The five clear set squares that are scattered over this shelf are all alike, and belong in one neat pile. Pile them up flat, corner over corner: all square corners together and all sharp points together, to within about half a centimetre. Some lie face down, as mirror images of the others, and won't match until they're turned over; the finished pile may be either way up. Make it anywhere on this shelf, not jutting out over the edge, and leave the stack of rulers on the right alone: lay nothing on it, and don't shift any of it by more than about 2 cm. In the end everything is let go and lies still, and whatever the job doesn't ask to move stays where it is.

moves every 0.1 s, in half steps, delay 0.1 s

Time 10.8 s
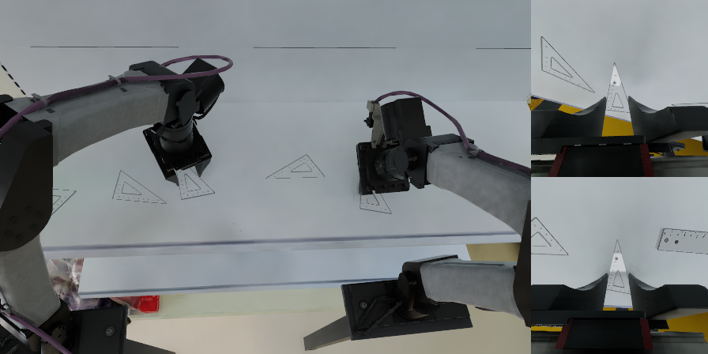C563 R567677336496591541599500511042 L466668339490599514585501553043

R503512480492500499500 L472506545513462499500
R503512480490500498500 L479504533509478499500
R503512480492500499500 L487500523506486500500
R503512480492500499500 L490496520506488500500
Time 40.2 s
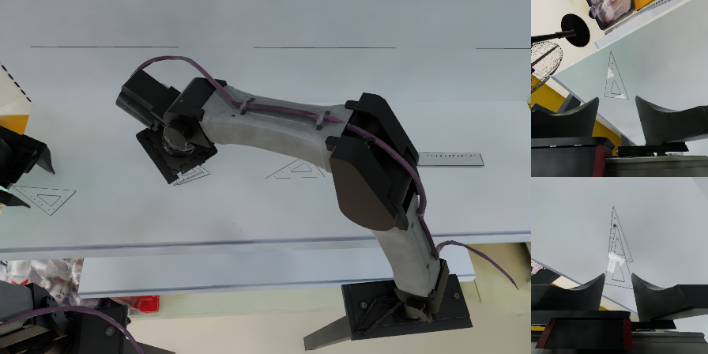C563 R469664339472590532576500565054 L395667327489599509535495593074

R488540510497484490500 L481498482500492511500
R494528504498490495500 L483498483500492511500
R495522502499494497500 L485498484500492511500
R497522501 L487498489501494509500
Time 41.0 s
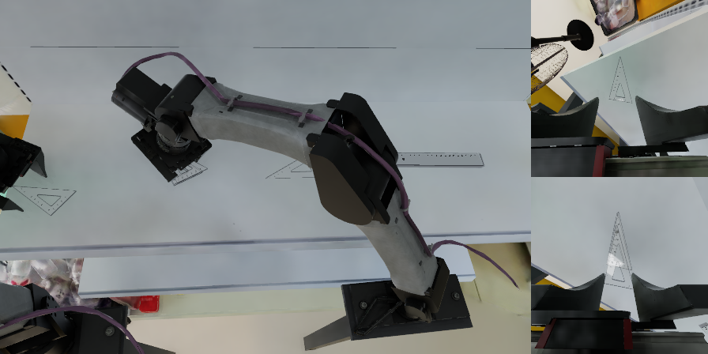C563 R468666341473592530570498571054 L393667325483598509531497595074

R498518499
R498510499
hold
hold
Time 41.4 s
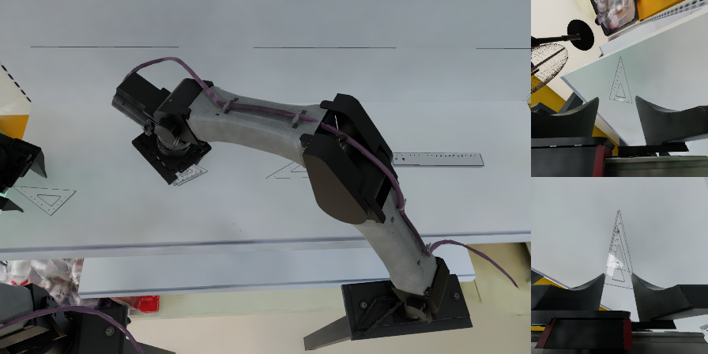C563 R467669341474592529570498572054 L393667325483598508531497595074

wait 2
R493508508 L506516500500502500500
R488514515497502501500 L511528500498504499500
R488514515 L511528498
R492512516 L511528500496504499500
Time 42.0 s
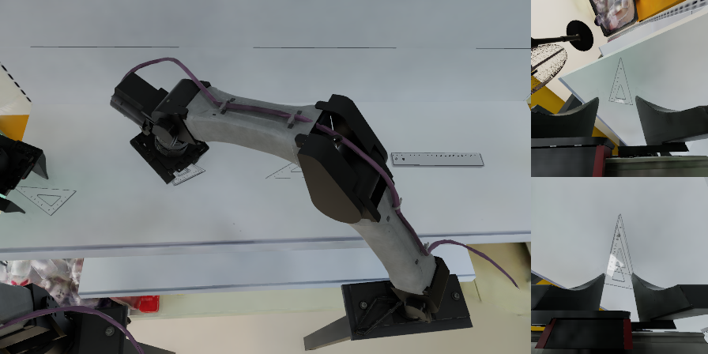C563 R466671342473592528570498572054 L393669325483598509531496595074

R491506514 L512530502496504499500
R491506514 L512532502494504498500
R495504509 L511528500493504497500
R497506507 L510530497493504497500
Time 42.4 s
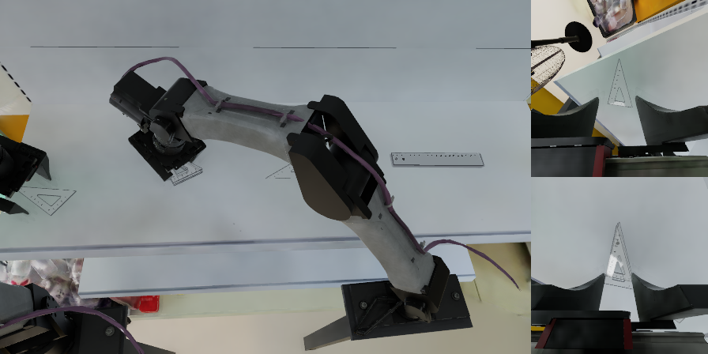C563 R464673344473592528570499571054 L393671325482598511532495595074

R496508509 L509530499494504498500
R497508507500502500500 L510530497493504497500
R500508504 L510528495493504497500
R501502503 L510526497493504497500
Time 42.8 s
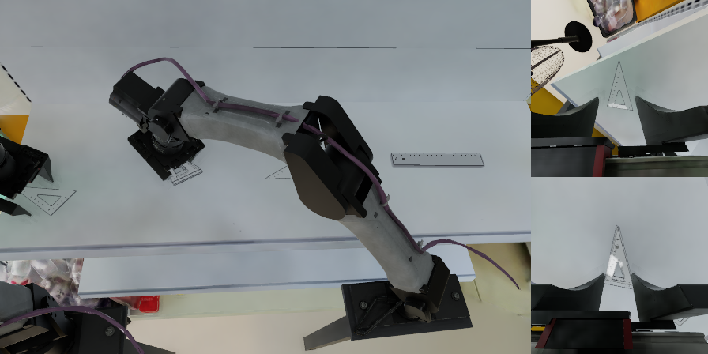C563 R463675345473592528570499571054 L393673325482598511532495595074

L510524497494504498500
L510520497494504498500
L510518497493504497500
L509516499494504498495
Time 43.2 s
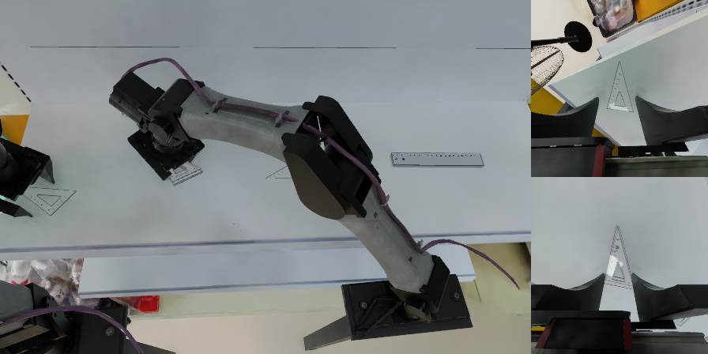C563 R463675345473592528570499571054 L393675325482598511532495595074

L509516499494504498495
L509514499494504498491
L507512498494502498491
L506508500496502499491
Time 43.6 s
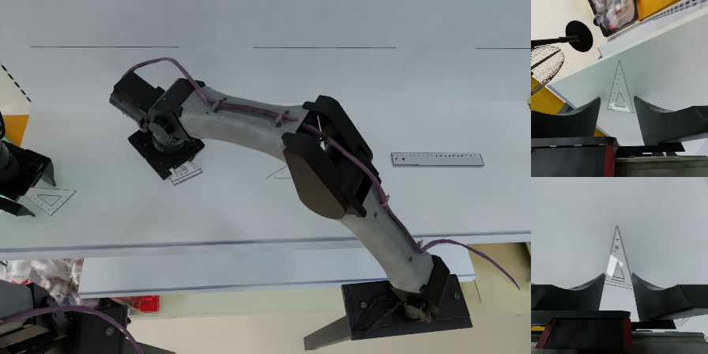C563 R463675345473592528570499571054 L393675325482598509532497595065

L506508500497502497491
L504508500497500497491
L505508498497500497491
L505508498497500497491
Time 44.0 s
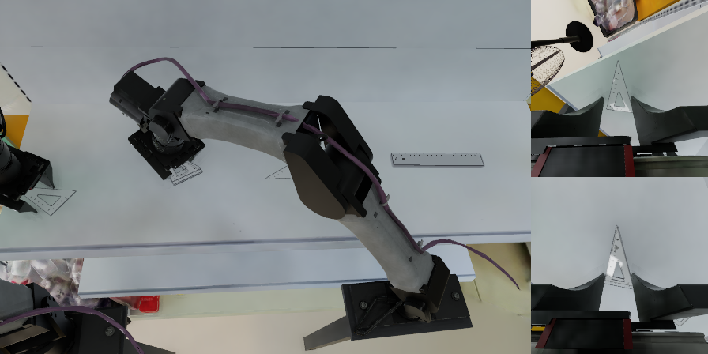C563 R463675345473592528570499571054 L394675325482598509533497594053

L503508497497500497491
L503508497497500497491
L503508497497500497491
L503508497496500499491
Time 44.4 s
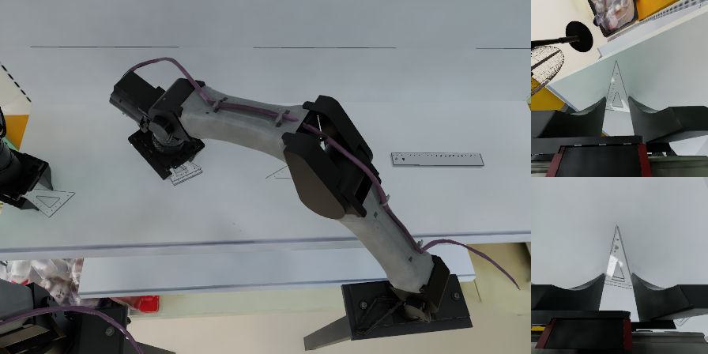C563 R463675345473592528570499571054 L394675326482598509533497594045

L503508497497500497495
L503508497497500497495
L503508497497500497495
L503508497496500499506
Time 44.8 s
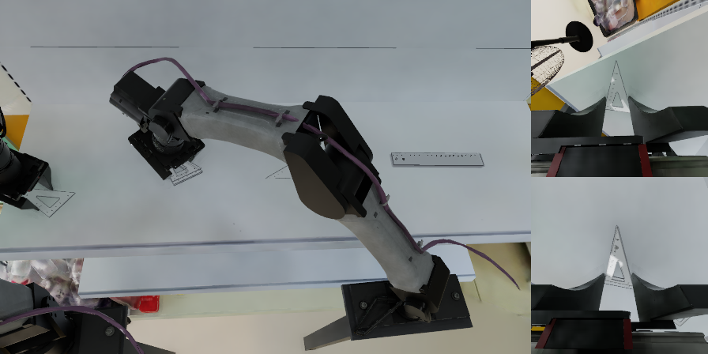C563 R463675345473592528570499571054 L394675326482598509533497594045

L503508497
L503508497
L503508497
L503508497
L503508497
L503508497
R500502500500500500521 L503508497
R500502500500500500521 L503508497
